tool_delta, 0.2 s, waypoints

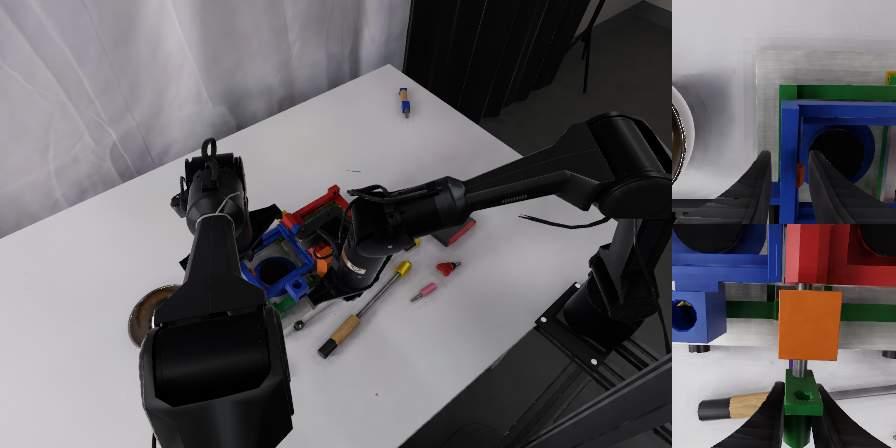R 16 620 345, -14 98 16, 79 1 62, 16. L -159 589 382, -8 99 13, 77 -3 64, 23. Camera 697, 0 79 61, 100 0 0

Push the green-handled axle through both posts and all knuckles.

R492501496500500499485 L500500499501500501499
